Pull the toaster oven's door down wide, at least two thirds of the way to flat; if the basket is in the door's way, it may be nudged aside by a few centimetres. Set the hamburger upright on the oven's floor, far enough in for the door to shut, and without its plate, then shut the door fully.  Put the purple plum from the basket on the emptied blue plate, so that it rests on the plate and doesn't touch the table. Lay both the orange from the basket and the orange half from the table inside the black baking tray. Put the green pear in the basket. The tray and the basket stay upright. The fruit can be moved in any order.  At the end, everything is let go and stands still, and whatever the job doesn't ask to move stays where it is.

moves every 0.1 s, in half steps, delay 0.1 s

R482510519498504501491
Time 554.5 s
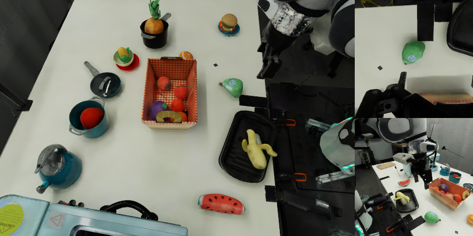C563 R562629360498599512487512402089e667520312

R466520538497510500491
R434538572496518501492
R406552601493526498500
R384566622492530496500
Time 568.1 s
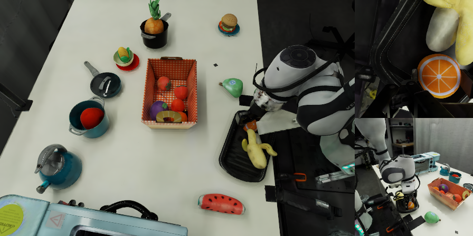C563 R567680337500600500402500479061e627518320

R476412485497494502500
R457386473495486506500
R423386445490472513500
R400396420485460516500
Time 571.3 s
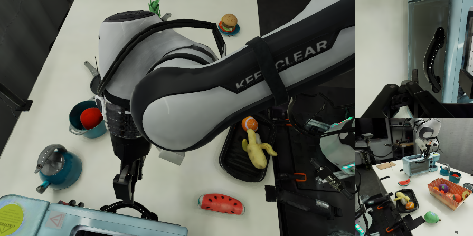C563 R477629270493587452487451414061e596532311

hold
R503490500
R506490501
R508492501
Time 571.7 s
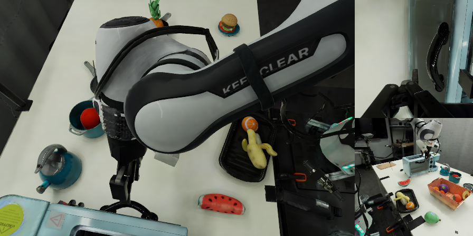C563 R476629270493587452487451414061e594533311

R511494502
R511494502
R511496502
R511496502
R511498502
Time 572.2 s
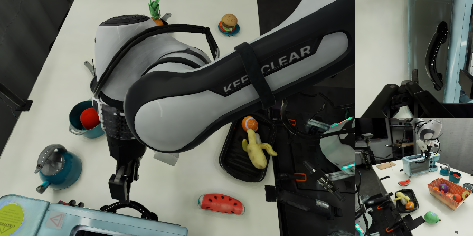C563 R476629270493587452487451414061e594533311

R511500502
R510502500
R506502501
hold
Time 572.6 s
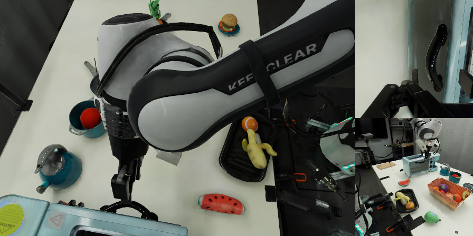C563 R477629270493587452487451414061e595532311

hold
hold
hold
R496518488500500500469
R493534478500500500469
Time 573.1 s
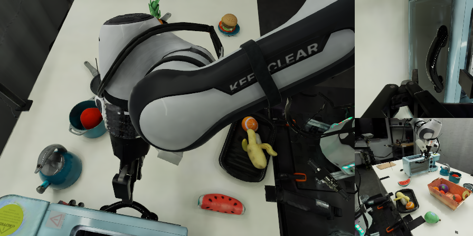C563 R478629270493587452487451414060e595532311

R490546470500500500470
R488554467500500500486
R483552470
R481546474
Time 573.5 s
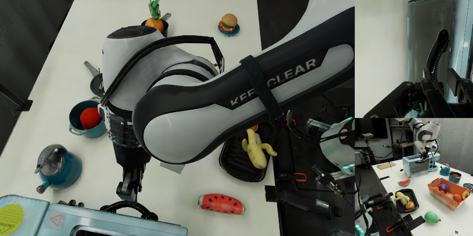C563 R479633267493588452487452413030e595533310

R479542478
R480536480
R480536483
R481536484
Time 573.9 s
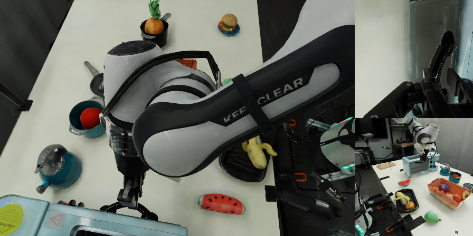C563 R478637266494588453486452413030e593534309

R482530486
R482524489
R482518489
R482514489
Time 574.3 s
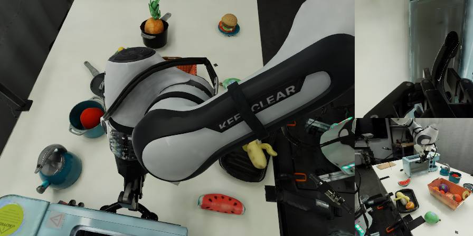C563 R478639265494588453485452413030e592535309

R482514489
R482514489
R483512490
R484510492
R486504498
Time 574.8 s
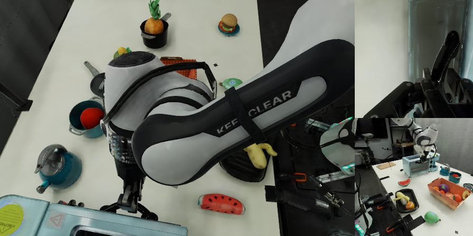C563 R477641264493588453486452413030e591536308

R490500500
R495496504
R500494503
R504494502
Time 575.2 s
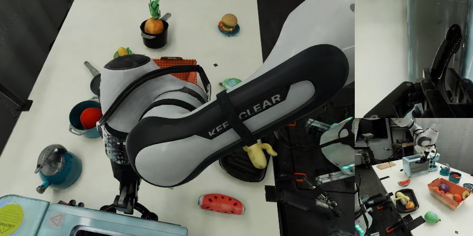C563 R475641264493587452486452414030e589537308

R507496500
R509498498
R509498498
R508498501
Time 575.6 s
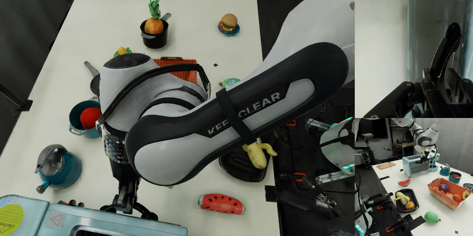C563 R475641264493587452487451414030e589537309

R507498502
R507498502
R505498504
R504498502
R504498502
R504498502
R504498502
R504498502
R507504522498500501500
R510508543496500501500
R514518562487500502500
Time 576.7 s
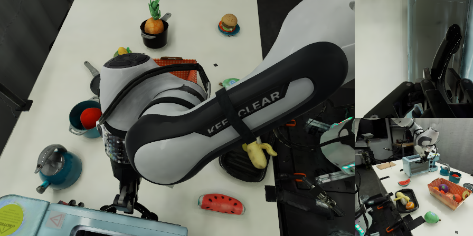C563 R475642265493587451487451414030e589537310

R517524572480500503500
R518532577468500504500
R517538572458502507500
R515546564449502509500
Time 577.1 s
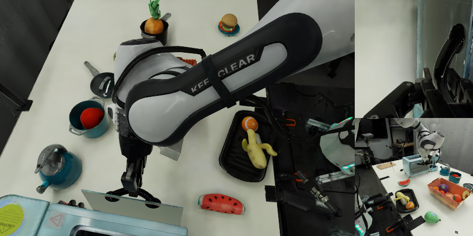C563 R478645276491579439488438422030e589537316

R511556557444500509500
R504564545446500508500
R495566534448500507500
R489560518458500504500
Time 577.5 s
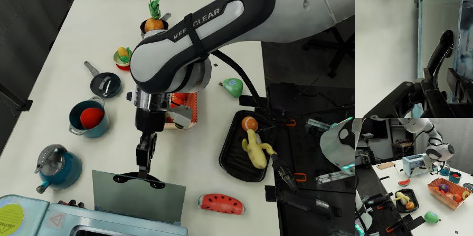C563 R482650286488558419491419443030e586541326

R483550508468500504500
R480524513480500503500
R480502520488500501500
R484476529
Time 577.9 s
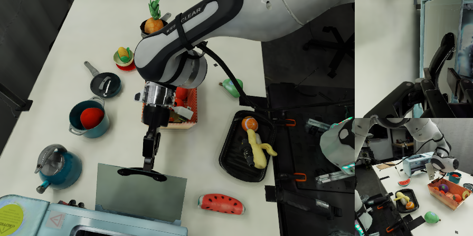C563 R482655290487547413493412454030e582546333

R488456537
R493442540
R501428542
R506432538504500495500
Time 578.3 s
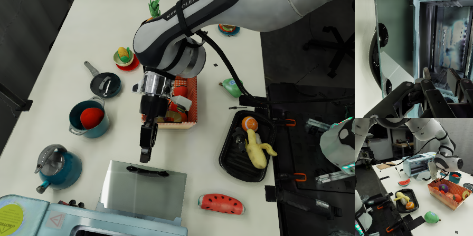C563 R480647295485543411495410457030e584545335

R510440533505500494500
R511468522508498491500
R515494514507498490500
R515512506509498488500
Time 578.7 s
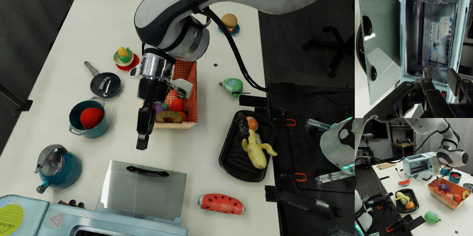C563 R479636298484542411497409458030e587542335

R516520505506498488500
R516522505506498488500
R515522506506498488500
R511518504506498491500
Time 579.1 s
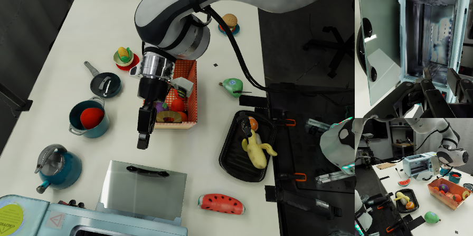C563 R481637298485543411495410457030e588541335

R505512504505500494500
R501506502
R497504500
R497502500
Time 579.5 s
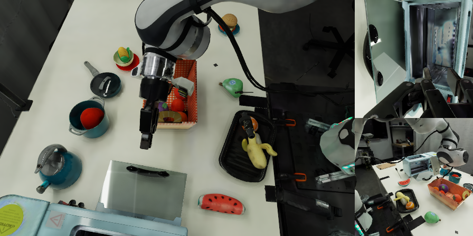C563 R482639299487545412492411456030e588541335

R496502498
R496502498
R496502498
hold
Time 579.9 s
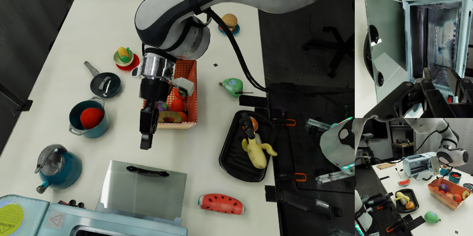C563 R482639299487545412492411455030e588541335

hold
hold
hold
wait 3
R511486524506492498540
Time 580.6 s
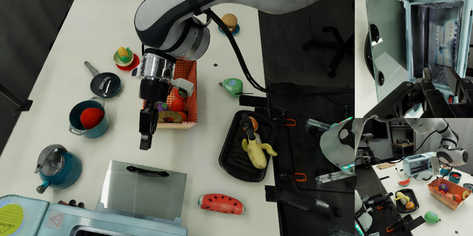C563 R481639299487546412492411455030e588541335

R521476547512486496540
R539460591521476492540
R553446623526470488540
R564446647529468486532
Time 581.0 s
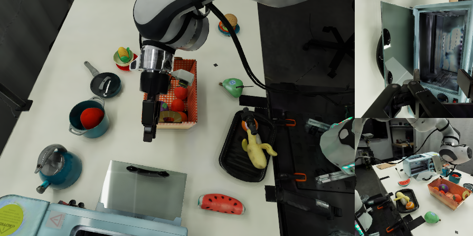C563 R486637309497555417494417445070e589541336

R568452657529468486519
R570468660529468486506
R569480658526468485500
R568492657526466485500
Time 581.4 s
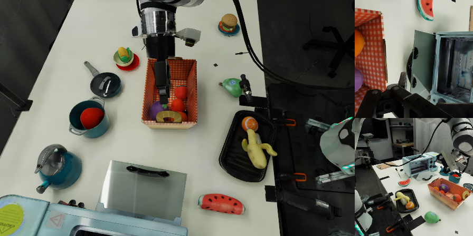C563 R497631333514569429498429430089e591540339

R565500656526464485500
R561510657526462485500
R559516661526460485500
R559518661525460486500
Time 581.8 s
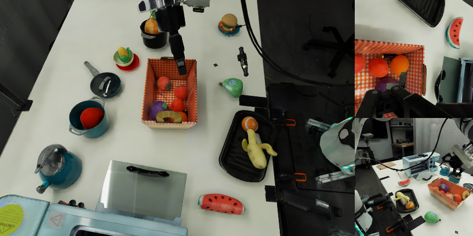C563 R509629357530579446504443418089e590542342

R560516663524460485500
R560514663524460485500
R561512664524460485500
R563512663525460484500
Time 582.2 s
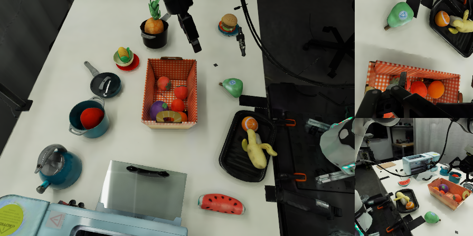C563 R519629382544584468516457411089e588545345

R564512662524460482500
R566512661524460482500
R564514662524460482500
R563516663524460485500
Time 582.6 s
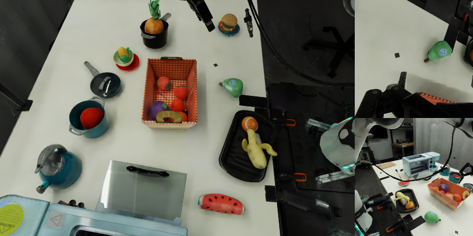C563 R530629407555583492529472409089e587547347

R564518662524462485500
R569532658524460482500
R575542656526460481500
R570574640529456478500
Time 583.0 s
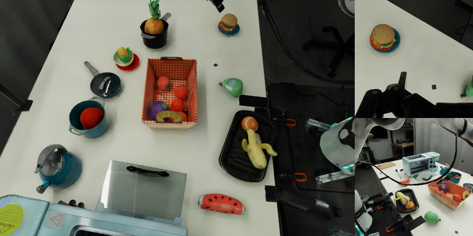C563 R538629433560578517543486411089e587548348

R567600622530454477500
R553634580531454474500
R541658547531456474500
R533656520529464478500
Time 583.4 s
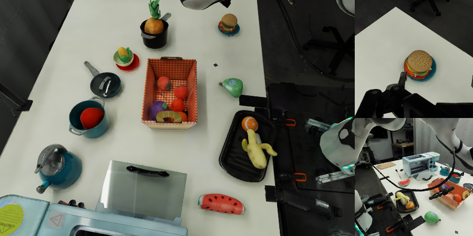C563 R545643451560566545562497421089e587549349

R528648511526470481500
R534612515515482486500
R537582522507490490500
R530546523502496493500
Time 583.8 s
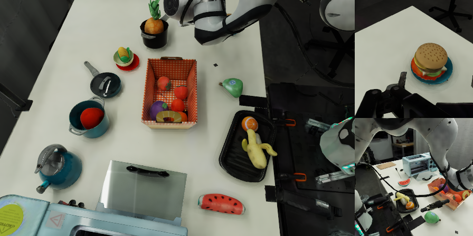C563 R548662452558557559571501429089e583553348

R522522519
R516514511
R512512506
R511512504
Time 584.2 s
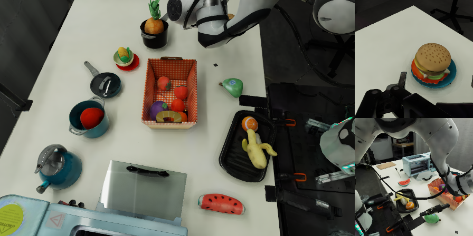C563 R550663454558556560571502430089e582555348

R511514502
R511514502
R508512501
R504508502
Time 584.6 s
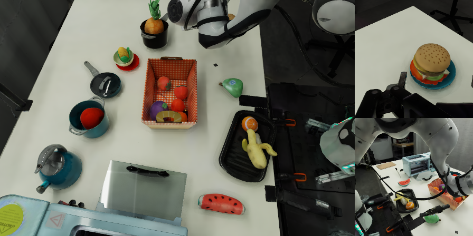C563 R551664454558555560571500430089e582555348

hold
hold
R496498501
R496496501
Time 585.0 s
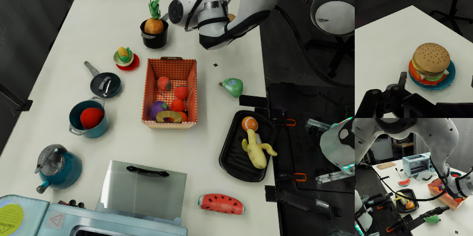C563 R551665454558555560571500430089e581556349

R497496500
R497496500
R497496500
R497496500
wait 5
R513510510
R527522522
R540534537
R552548546
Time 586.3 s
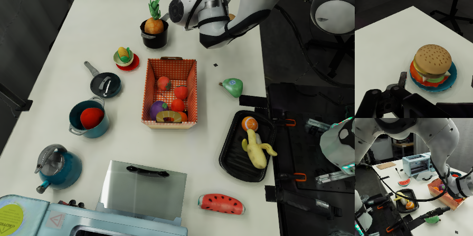C563 R553665456558556559571501430089e582556350

R557556549
R556558548
R546548541
R534538532
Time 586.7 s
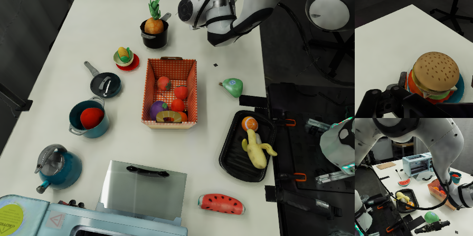C563 R561672463558557558571499430089e583558354

R517524520
R507514512
R500508507
R500506507
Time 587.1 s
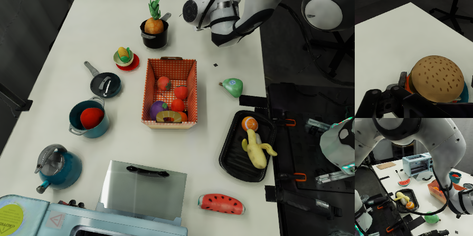C563 R563675465558557558571499430089e583560356

R500506507
R500506507
R501504504
R498502504
hold
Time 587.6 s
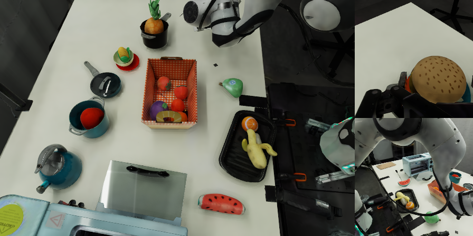C563 R564676465558556559571500430089e582561356

R496498501
hold
hold
hold
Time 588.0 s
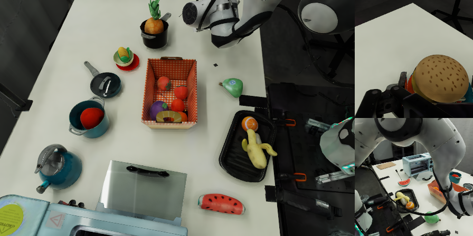C563 R563675466558555560572500430089e582561356

hold
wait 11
R502500499497500500460
R500500497497500500460
R500500497497500500460
